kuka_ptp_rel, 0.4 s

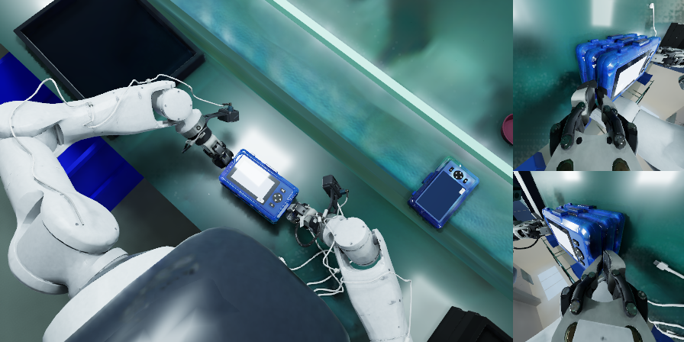R joints -40 -55 20 -95 19 31 45, 340 26 71, -3 68 -73, 3 -73 -68, 0. L joints 64 -22 -43 -95 -25 -1 -54, 321 252 74, 5 -68 -73, 6 -73 68, 0. Camera 182 16 1020, 18 16 -97, 67 -75 0

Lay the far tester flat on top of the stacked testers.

R: PTP_REL {A1 -0.24, A2 0.73, A3 -0.18, A4 0.38, A5 -0.37, A6 -1.14, A7 -0.03}
L: PTP_REL {A1 0.51, A2 -0.04, A3 0.22, A4 1.36, A5 0.21, A6 -1.40, A7 0.35}
